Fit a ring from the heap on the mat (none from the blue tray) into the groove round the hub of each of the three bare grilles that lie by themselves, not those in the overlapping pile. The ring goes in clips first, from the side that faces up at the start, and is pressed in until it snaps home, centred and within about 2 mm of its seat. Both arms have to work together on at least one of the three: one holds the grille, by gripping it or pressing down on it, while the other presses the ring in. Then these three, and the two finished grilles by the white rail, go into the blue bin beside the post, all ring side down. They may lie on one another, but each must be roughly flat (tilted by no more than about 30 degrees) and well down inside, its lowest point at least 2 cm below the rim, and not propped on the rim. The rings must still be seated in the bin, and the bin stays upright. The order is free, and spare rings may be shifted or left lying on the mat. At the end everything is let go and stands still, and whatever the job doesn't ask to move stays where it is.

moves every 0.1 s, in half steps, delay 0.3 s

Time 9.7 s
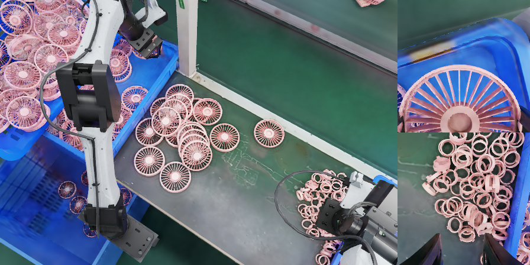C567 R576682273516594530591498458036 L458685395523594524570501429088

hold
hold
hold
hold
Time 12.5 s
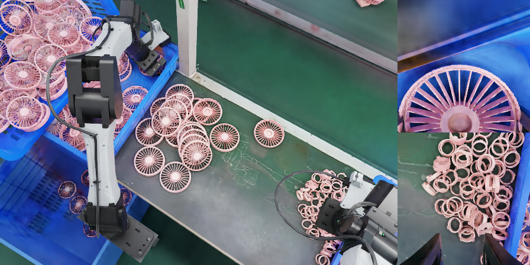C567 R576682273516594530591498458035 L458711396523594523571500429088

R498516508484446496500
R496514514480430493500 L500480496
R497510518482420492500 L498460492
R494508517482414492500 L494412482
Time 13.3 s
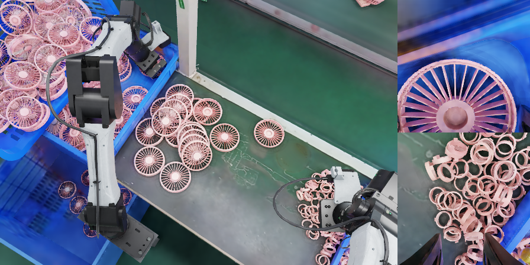C567 R576688274507598519599491508035 L458709394523595519571497429096

R492514507475410494500 L539402358504514500500
R492520502476416495500 L562450345500518500500
R493526500476422495500 L576464365503518501500
R496540498482446497500 L594468396509502499500
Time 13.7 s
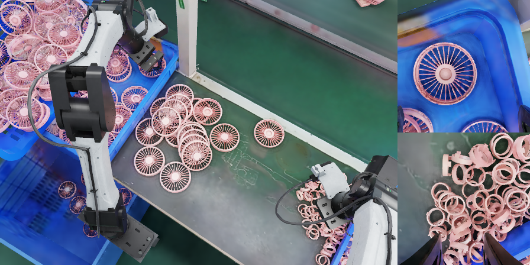C567 R576691277504599511586492550035 L460688380524595522569499428096

R497552495488466500500 L604468417512484500500
R498552497495482499500 L621476445513468502500
R495552496496490500500 L629482463513454502500
R497534499498494501500 L636490475513446502500
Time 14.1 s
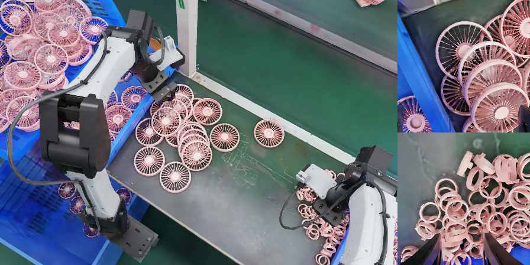C567 R576696277504600503568495574035 L476687357525595516563496423096

R498518501 L636494478513440502500
R496508500 L636500482510438501500
R494506497 L636502490510436501500
R492506495 L639496495512436500500
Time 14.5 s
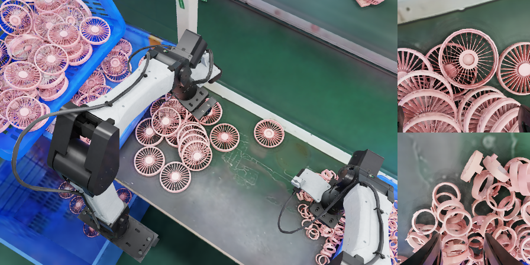C567 R577702277504600503565495576035 L501687347521595521573498432096

R491506493 L639492492513436499500
R491506493 L631504490513442502500
R491506493 L619520485509446504500
R494504494 L588538492508458505500
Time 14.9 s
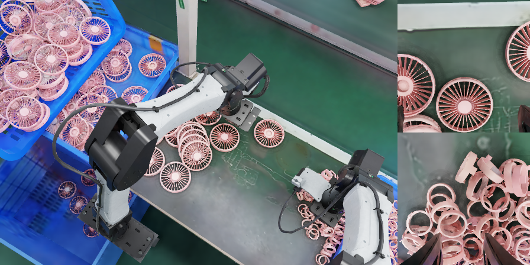C567 R577702277505600503565494576035 L527691341516596525587499450096

R495502496 L563550500509470507500
R495500496 L532538507509480507500
R496500498 L520518514510486506500
L508494518511490503500
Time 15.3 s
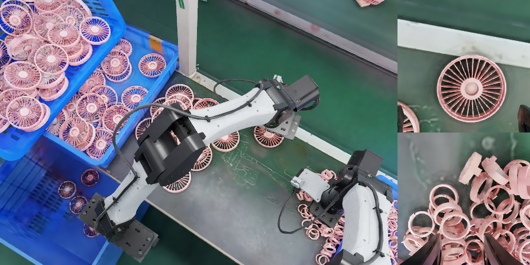C567 R576703277504600502564496576035 L548699336511595528594499466096

L502480520513492502500
L496478516511496503500
L495480515511496503500
L495482515511498503500
